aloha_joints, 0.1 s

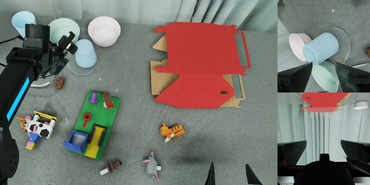R joints -4 2 0 -4 -1 0, 244 -267 234, 99 -5 -15, 5 100 -1, 83. L joints -4 149 125 -28 18 -53, 630 157 102, 54 -34 -77, -49 62 -62, 45. Camera 168 6 853, 40 -9 -91, -2 -100 8
[-0.068, 2.595, 2.181, -0.486, 0.307, -0.921, 0.55, -0.066, 0.041, -0.001, -0.070, -0.016, -0.001, 1.00]

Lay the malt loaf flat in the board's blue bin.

[-0.068, 2.597, 2.202, -0.571, 0.252, -1.266, 0.54, -0.066, 0.041, -0.001, -0.070, -0.016, -0.001, 1.00]
